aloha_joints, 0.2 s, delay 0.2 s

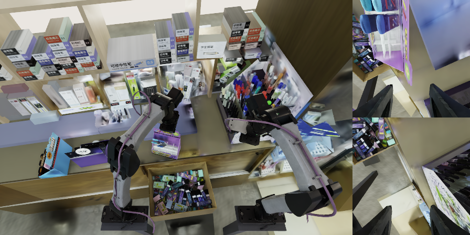R joints 18 83 94 -85 -3 -56, 265 -216 287, 25 13 -96, 94 -29 21, 40. L joints -32 115 116 -80 0 -107, 358 90 210, 15 -10 -98, 96 -24 17, 39. Camera -133 43 1016, 56 3 -83, 0 -100 -3
[-0.551, 2.012, 2.021, -1.401, 0.004, -1.867, 0.44, 0.309, 1.440, 1.647, -1.490, -0.052, -0.978, 0.45]

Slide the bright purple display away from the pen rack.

[-0.554, 2.015, 2.024, -1.396, -0.002, -1.872, 0.44, 0.120, 1.380, 1.597, -1.580, -0.008, -1.196, 0.45]
